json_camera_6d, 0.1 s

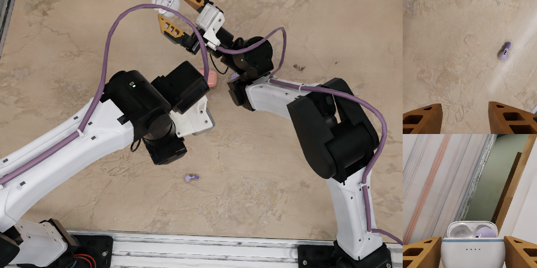R -58 -247 662, -80 -53 -28, 57 -81 -10, 49. L -71 16 692, 4 23 97, 44 87 -23, 35. Camera 802, 1 -31 -95
{"right": {"position": [-0.058, -0.247, 0.662], "rotation": [0.173, 0.238, -0.956, 0.571, -0.815, -0.100], "gripper": 0.049}, "left": {"position": [-0.071, 0.016, 0.692], "rotation": [0.898, -0.436, 0.067, 0.439, 0.869, -0.228], "gripper": 0.035}}

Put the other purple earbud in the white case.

{"right": {"position": [-0.059, -0.248, 0.665], "rotation": [0.168, 0.228, -0.959, 0.575, -0.813, -0.092], "gripper": 0.042}, "left": {"position": [-0.036, 0.069, 0.729], "rotation": [0.990, -0.134, 0.041, 0.140, 0.945, -0.297], "gripper": 0.035}}
